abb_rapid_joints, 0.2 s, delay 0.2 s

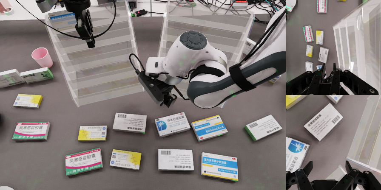R joints 6 36 41 -119 -39 158 -53, 403 -22 80, 8 28 -96, 78 58 23, 88. L joints -25 14 -4 -95 -12 98 -123, 479 192 314, -27 -11 -96, 95 10 -28, 26. Camera -23 2 799, 52 3 -86, 0 -100 -4
T_ROB_R: MoveAbsJ [6.4,36.3,41.0,-118.9,-39.5,157.8,-52.7], vmax, fine, tool0;
T_ROB_R: g_MoveTo 88.2;
T_ROB_L: MoveAbsJ [-25.2,14.3,-3.9,-95.5,-12.1,98.1,-123.0], vmax, fine, tool0;
T_ROB_L: g_MoveTo 25.7;

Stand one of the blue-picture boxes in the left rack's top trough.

T_ROB_R: MoveAbsJ [-3.8,27.8,48.5,-134.1,-28.5,160.4,-45.8], vmax, fine, tool0;
T_ROB_R: g_MoveTo 88.4;
T_ROB_L: MoveAbsJ [-27.3,20.5,-6.2,-92.2,-15.8,94.0,-125.8], vmax, fine, tool0;
T_ROB_L: g_MoveTo 25.4;
